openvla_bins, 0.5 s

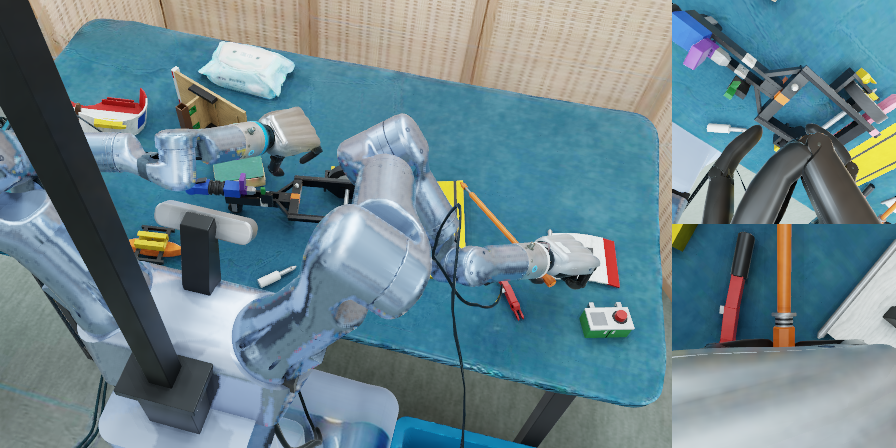R 368 93 1185, -15 40 91, 87 -39 31, 15, tips -5 100 108, -24 112 138, -25 80 84, -39 82 69, -57 80 62. L -80 -105 1222, 10 72 69, 82 -46 36, 38, tips 28 91 118, 56 122 142, 46 80 85, 53 84 62, 67 80 48. Camera 1058, 1 -59 -80

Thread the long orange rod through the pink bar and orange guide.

118 97 153 129 84 70 0 128 128 128 128 128 128 128 128 128 128 128 128 128 128 128 71 125 131 116 108 62 116 128 128 128 128 128 128 128 128 128 128 128 128 128 128 128
